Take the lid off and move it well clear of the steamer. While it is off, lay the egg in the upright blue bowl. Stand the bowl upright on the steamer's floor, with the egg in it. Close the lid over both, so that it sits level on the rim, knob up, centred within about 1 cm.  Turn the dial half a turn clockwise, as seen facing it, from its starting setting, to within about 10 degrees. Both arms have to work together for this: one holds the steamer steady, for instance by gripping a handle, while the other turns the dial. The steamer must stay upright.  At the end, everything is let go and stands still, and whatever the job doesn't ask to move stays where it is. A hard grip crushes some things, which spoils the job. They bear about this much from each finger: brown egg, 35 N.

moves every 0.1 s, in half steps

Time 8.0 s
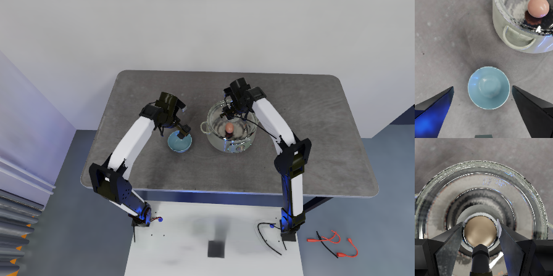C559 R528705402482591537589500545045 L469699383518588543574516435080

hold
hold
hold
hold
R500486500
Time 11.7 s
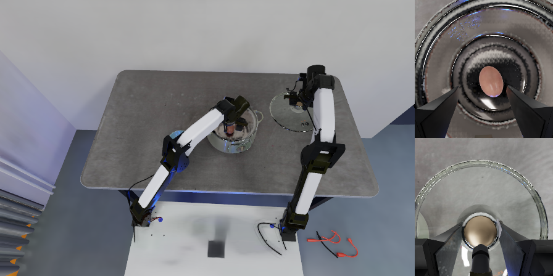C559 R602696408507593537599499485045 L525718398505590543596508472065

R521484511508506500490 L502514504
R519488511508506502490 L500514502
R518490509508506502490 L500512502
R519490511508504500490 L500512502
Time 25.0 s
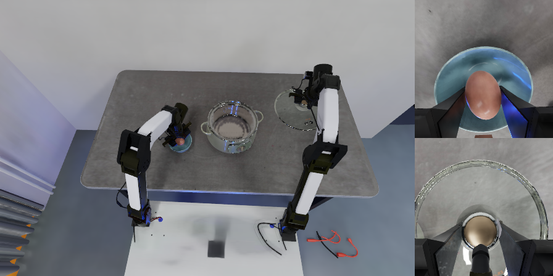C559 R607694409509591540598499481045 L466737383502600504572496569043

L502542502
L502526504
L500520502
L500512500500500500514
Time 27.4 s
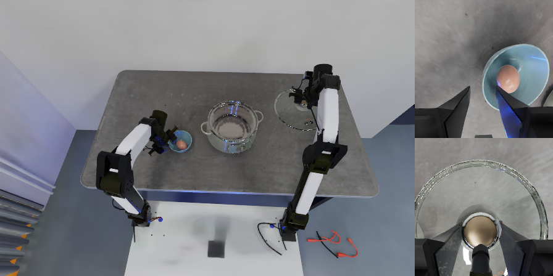C559 R607694409509591540598499481045 L455731373516597516570478568035

hold
hold
hold
hold
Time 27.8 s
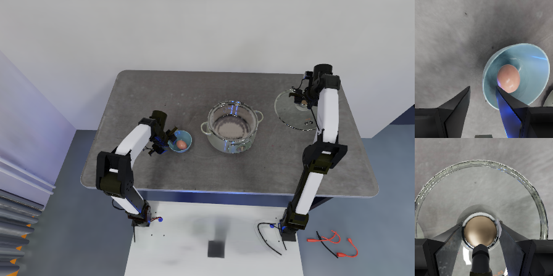C559 R607694409509591540598499481045 L455731373516597516570477568035

hold
hold
L502514502
L504524504
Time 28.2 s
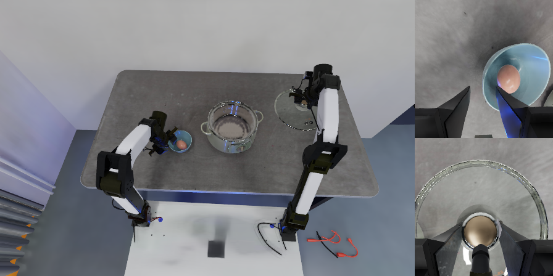C559 R607694409509591540598499481045 L456732373517597516570477568035

L504526504
L504518506
L504514504
L504516504
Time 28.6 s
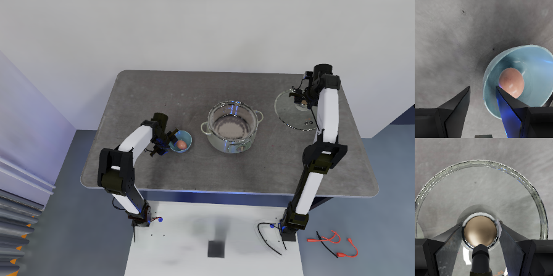C559 R607694409509591540598499481045 L456736374517597516570477567035

L504516504
L504516504
L504514502
L502510502500500498465
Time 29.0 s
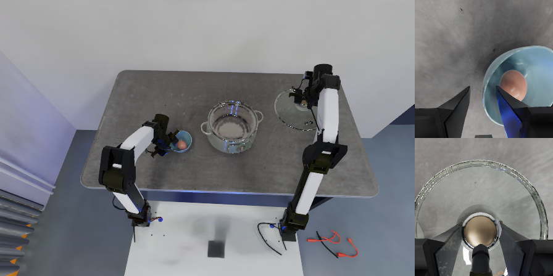C559 R607694409509591540598499481045 L457738374517597516570476567028

L502504500502500498465
L502502500500500500479
hold
hold
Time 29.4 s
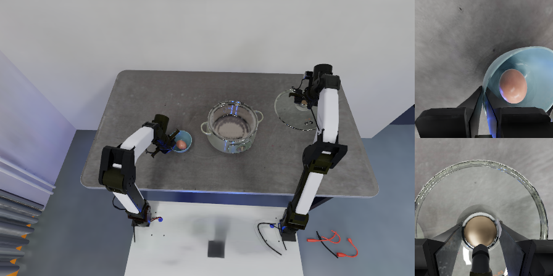C559 R607694409509591540598499481045 L457739375518597517570476567003

hold
hold
hold
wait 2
L500472500
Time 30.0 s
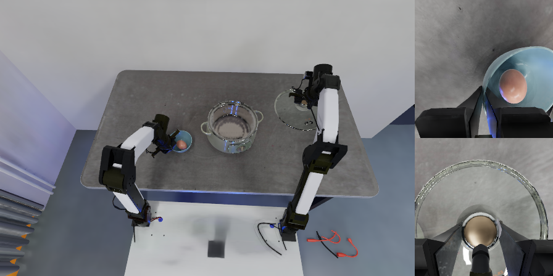C559 R607694409509591540598499481045 L457738374517597516570477567003

L502442500
L508406504502498498498
L510388504
L508382500
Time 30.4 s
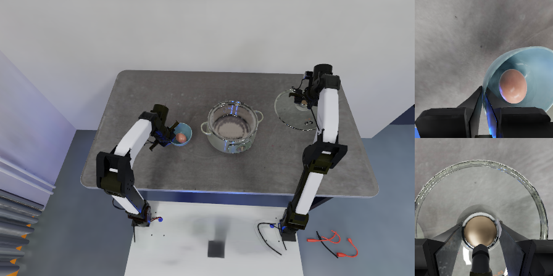C559 R607694409509591540598499481045 L458724376517597517570476567003

L508384496
L528392497498498500498
L546400502
L562440509498496498498
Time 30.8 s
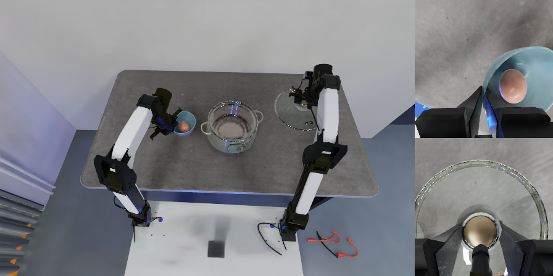C559 R607694409509591540598499481045 L465701377517597518570475567003

L565474513
L569492515
L571494519
L571494521
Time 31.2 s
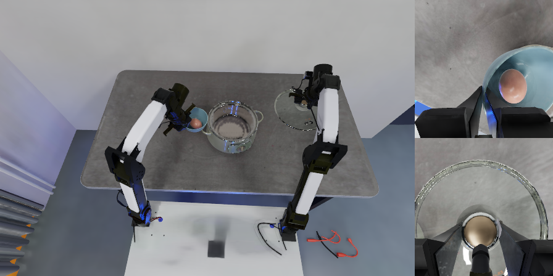C559 R607694409509591540598499481045 L477699379517597516570476568003

L571498523
L571498523502494498498
L573498521504494496498
L573498521506496494498
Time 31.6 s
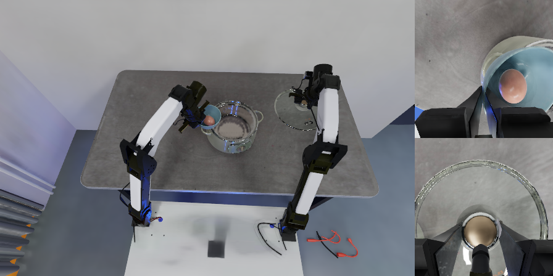C559 R607694409509591540598499481045 L493699384518597517568475569003

L573498523508496494498
L573500525510496492498
L575500526512496491498
L571502527510496492498
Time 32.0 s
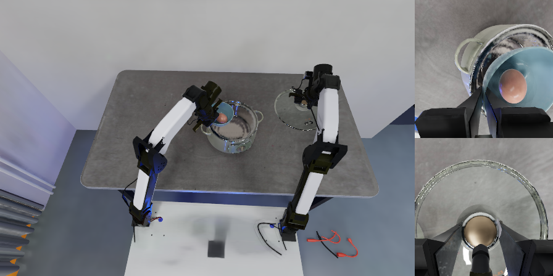C559 R607694409509591540598499481045 L505700386521595521567470568003

L563506525510498492498
L551508520508498494498
L543504520508498494498
L533502516506498496498
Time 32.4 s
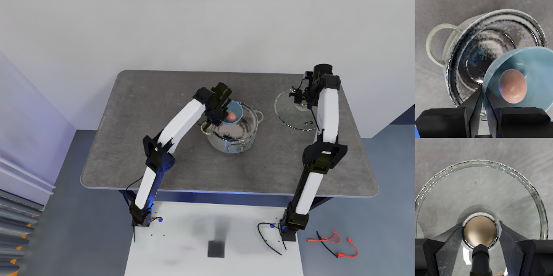C559 R607694409509591540598499481045 L516702389525594525565465567003

L523508513
L514512509
L512512509502498500498
L513512511
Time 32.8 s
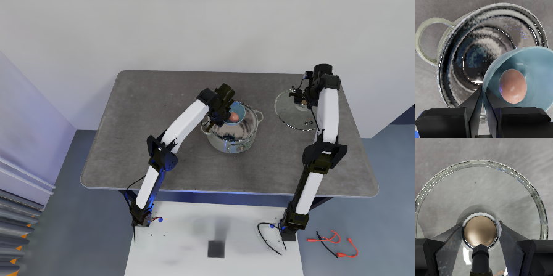C559 R607694409509591540598499481045 L519704390524594525565465568003

L512512509500498500498
L510510510
L508512508500500500498
L506506506
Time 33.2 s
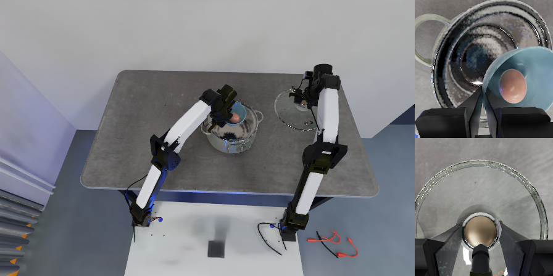C559 R607694409509591540598499481045 L521706391524594524565466568003

L506502504
L504498504
L502498504
L502498506
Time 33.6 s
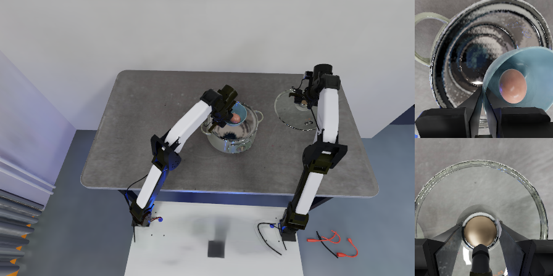C559 R607694409509591540598499481045 L521707391524594524565466568003

L500498506
L500498504
L500500504
L500498504
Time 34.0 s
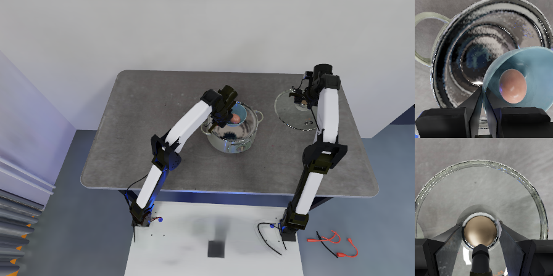C559 R607694409509591540598499481045 L521707391523594524565467568003

L502496506
L502494506
L502494506
L502494506
L502494506
L502494506
L502494506
L502494506
L502494506
L500496504
L500498504
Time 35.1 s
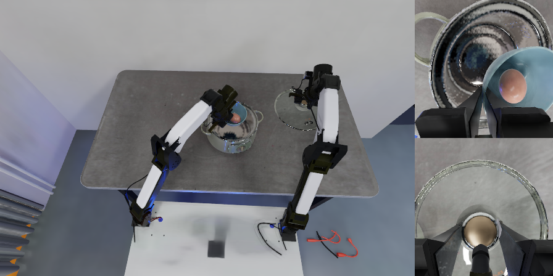C559 R607694409509591540598499481045 L521707391524594524565466568003

hold
L500498504
L500498504
L500498504
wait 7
L500520500496500504498
L502540498492500508498
L502566496489500513498
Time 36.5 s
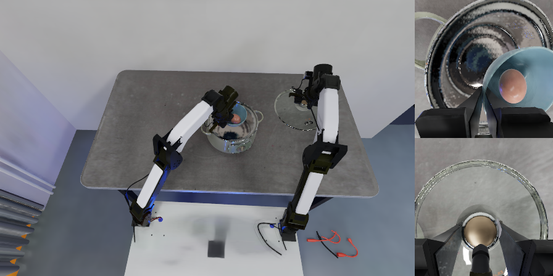C559 R607694409509591540598499481045 L522711392522595523565468569003

L502578492487502513498
L502552492490500508498
L502538496494500504498
L502532496
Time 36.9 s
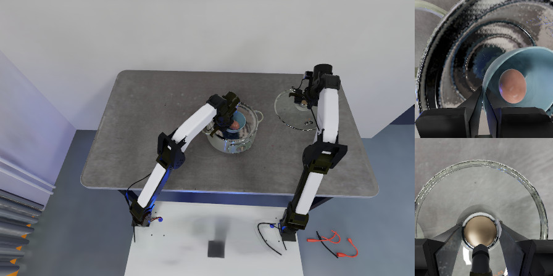C559 R607694409509591540598499481045 L521721391517597517567476570003

L502536496
L502526498
L504512500
L504508500
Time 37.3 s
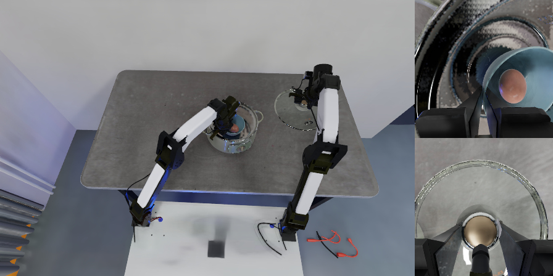C559 R607694409509591540598499481045 L522726391517597517567476570003

L502504498500500500517
L500502496498500502517
L498502494498500502513
L496506492
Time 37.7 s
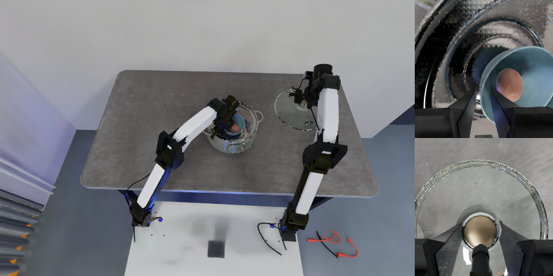C559 R607694409509591540598499481045 L522726392518597519567474570018

L496510490
L498506492
L498504492
L494474490500500500500
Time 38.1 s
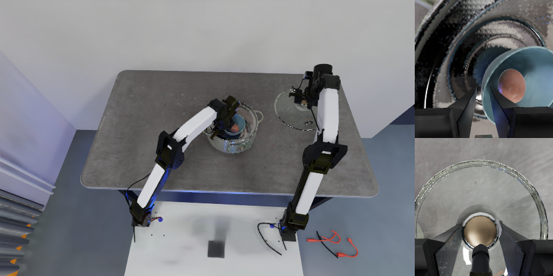C559 R607694409509591540598499481045 L522726392517597518567475570018

L491444486502500498500
R478500501500494500490 L485422485504500496500
R454500502500490500490 L481422483504500496500
R438500503500486500490 L477432481502500498500
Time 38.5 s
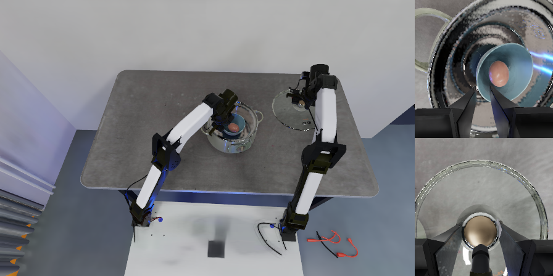C559 R603695409507592540599499485045 L520712391522595523566469569018

R426496504500482502490 L463456484498508504507
R426494504502482502490 L449476484494518508507
R422494502502482500490 L441488485493522512500
R442494501502486500490 L457494486492518510500
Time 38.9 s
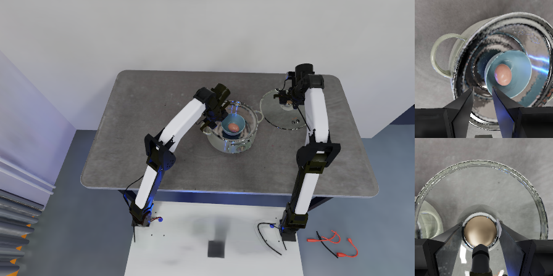C559 R588695410502591540600499496045 L512706390520596521572471563025

R444494499500486500490 L455500484492520510500
R440496499500484500490 L445502483492522510500
R428496497500480500490 L431502483492524510500
R440500499500484500490 L451500488494518508500
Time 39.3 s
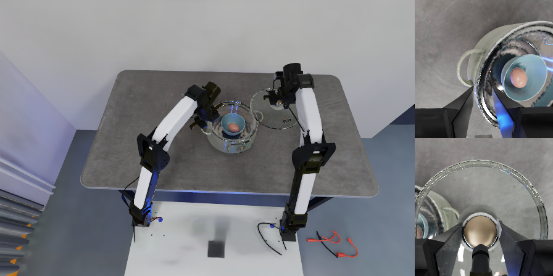C559 R576694410498591541600499507045 L502705389516597517580477555025

R442502497500484500490 L457500486494520508500
R438502495500484500490 L449502482492522510500
R426502496500482500490 L437500483492524510500
R440502497500486500490 L453500486494518508500
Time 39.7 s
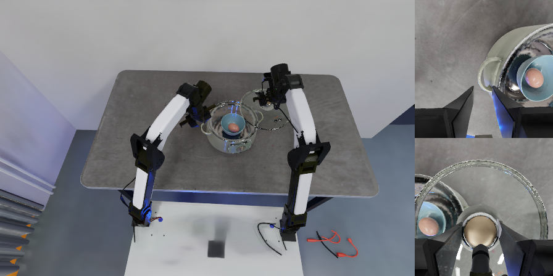C559 R566694409494591541599499515045 L493705388513598514587482546025

R442502493498486500490 L461502486494516506500
R439500489500486500490 L457502486492518508500
R427502485500484498490 L447500486492520508500
R441502489498486500490 L461500486494514506500
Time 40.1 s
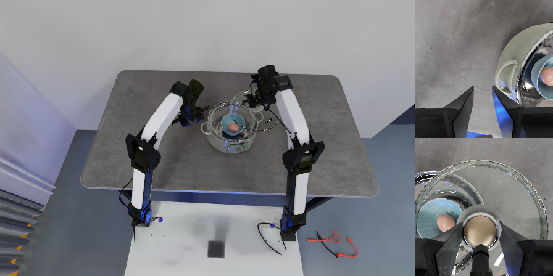C559 R552694407490591540596499527045 L484705388509599511592487537025

R443502487498486500490 L471498485494512506500
R443502485498486500490 L473500487494512506500
R431502479500482498490 L465500490494512506500
R441502483500486500490 L473500489496510504500
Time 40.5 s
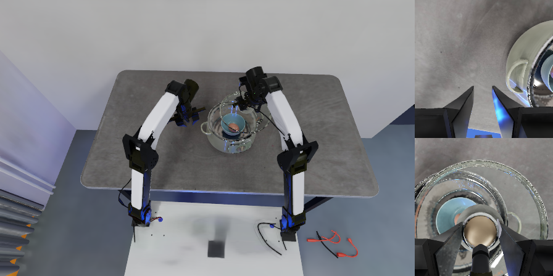C559 R541694405486591539593499536045 L480705387507599509595490531025

R445512485500486500490 L479500489496508504500
R449518488500488500490 L483500489496506504500
R451520490500488500490 L483502489496504504500
R453516488500488500490 L485500489496504502500
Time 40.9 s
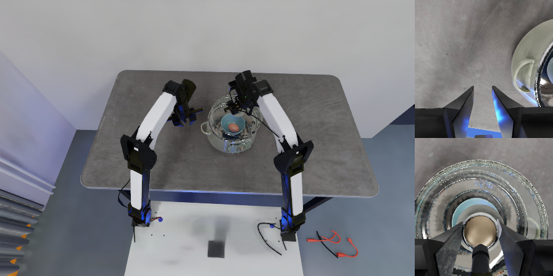C559 R531697402483591538590499543045 L477705387506599509596492527025

R470514493500492500490 L492500490
R488522499 L494500490
R498526500 L494502490496502502500
R500522500 L494500490
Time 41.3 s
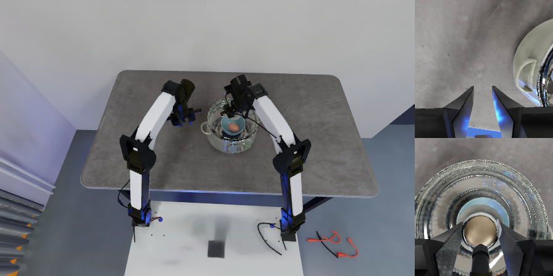C559 R529702401483592535589500545045 L476705387506599509596492526025

R500508500 L494500490
R498504502 L496500490
R500506500 L496500490496502502500
R500510500 L494502490
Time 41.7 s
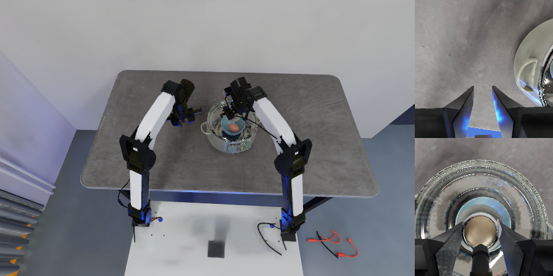C559 R529704401482592536589500545045 L476705387505599509596493526025

R500508500 L494502490
R500506500 L496500492
R500504500 L498500492
L498500492
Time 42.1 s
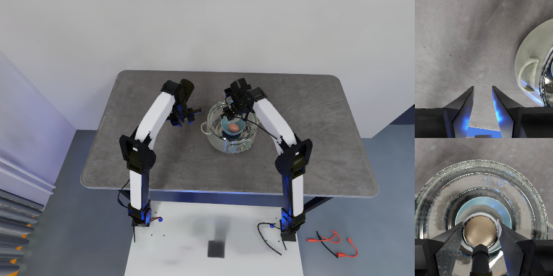C559 R529705401482591536589500545045 L475705387505600508596493525025

L498502490
L498502490
L498500492
L498500492
L498500492
L498500492
L498500492
L498500492
L498502492
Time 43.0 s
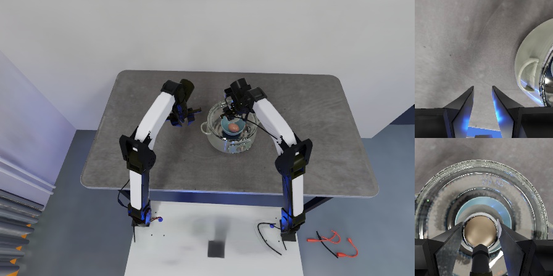C559 R529705401482591536589500545045 L475705387505600508596493525025

L498502492
L498502492
L498502492
L500500494
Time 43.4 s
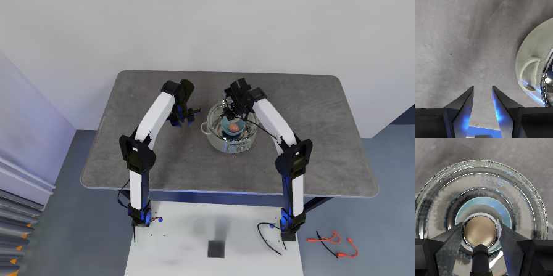C559 R529705401482591537589499545045 L475705386505600508597494525025

L500500496
L500500494
L500502494
L500502494
L500502494
L500502494
L500502494
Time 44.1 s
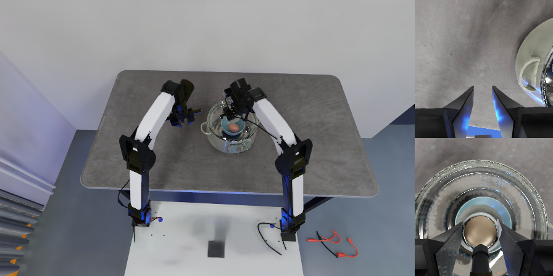C559 R529705401482591537589499545045 L475705386505600508597494525025

L500500496
hold
hold
hold
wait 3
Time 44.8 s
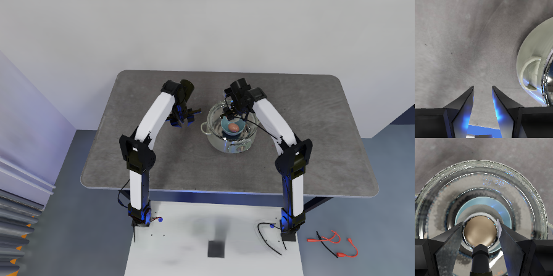C559 R529705401482591537589499545045 L475705386504600507597494525025

R500500500500500500518
R500500500500500500518
R500502500498500500516
R504522490490500496500
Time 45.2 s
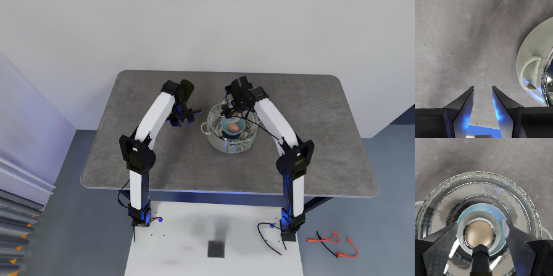C559 R528701403480589541589499545062 L475705386504600507597494525025

R505528488488500497500
R503528488490500496500
R504526490490500496500
R504516490494490490500
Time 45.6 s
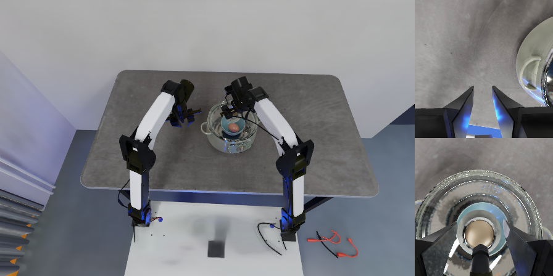C559 R528701403480589541589499546062 L475705386505600507597494525025

R504504490497482484500
R505500488499472476500
R505502484501468472500
R509506480501464470500
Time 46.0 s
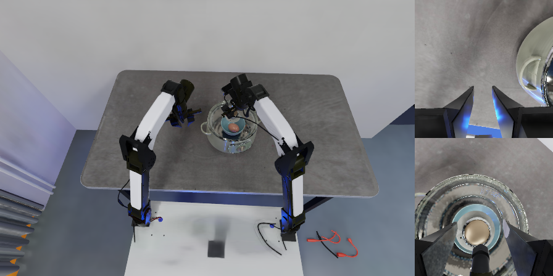C559 R528697403483588544579486559062 L475705386505600507597494525025

R509506476503464472500
R511506471505464472500
R510508467505464472500
R512518465505464472500
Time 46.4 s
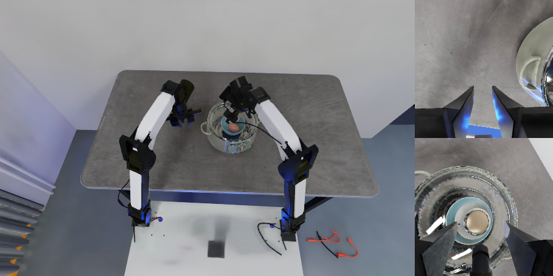C559 R530694399487587547561470573062 L475705386505600507597494525025

R514522461505462472500
R514522461507462474500
R512522461507464474500
R512522461507464474500
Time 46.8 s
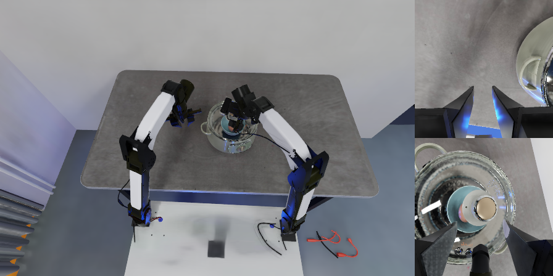C559 R532695392489585551537456582062 L475705386505600507597494525025

R512524461507464472500
R512524461507464472500
R512524461505462472500
R512524459505462474500
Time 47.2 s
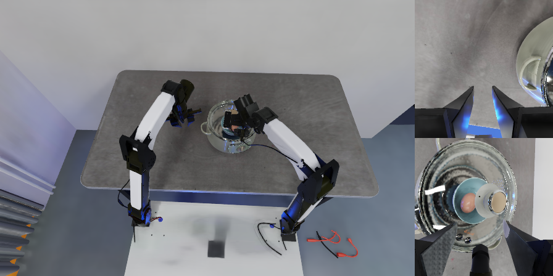C559 R534696386489582556511445583062 L475705386505600507597494525025

R512524459505464474500
R510522459507464472500
R512522459507464472500
R512524459507464472500
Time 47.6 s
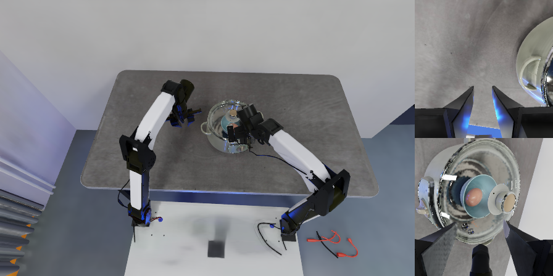C559 R536696379489579561484438577062 L475705386505600507597494525025

R512524459505462472500
R512524461505462472500
R512524461505462472500
R510526461505464472500
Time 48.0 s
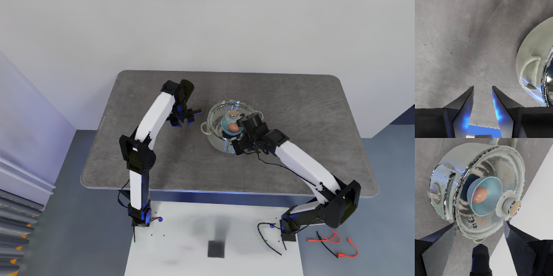C559 R539697373486576564458437565062 L475705386505600507597494525025

R510526461505464472500
R510528465507464472500
R510528467507462472500
R509528470507462472500
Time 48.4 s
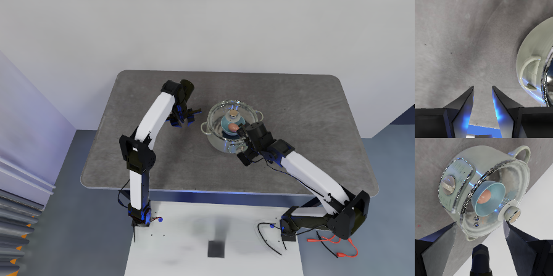C559 R540698369483573567438440550062 L475705386505600507597494525025

R507528470505462472500
R503530470505462472500
R503532472505462472500
R505538470511468471500
